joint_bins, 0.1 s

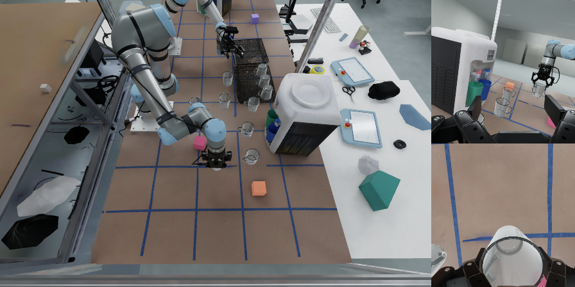R joints 34 -74 105 -122 -89 36, 423 -752 128, -1 1 -100, -100 3 1, 73. L joints -106 -132 -102 53 31 -12, 537 -153 282, 27 -96 0, -94 -26 22, 87. Camera 432 -1123 1004, -2 48 -88, 100 0 -2

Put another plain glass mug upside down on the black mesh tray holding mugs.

128 128 128 128 128 128 96 128 128 128 128 128 128 255
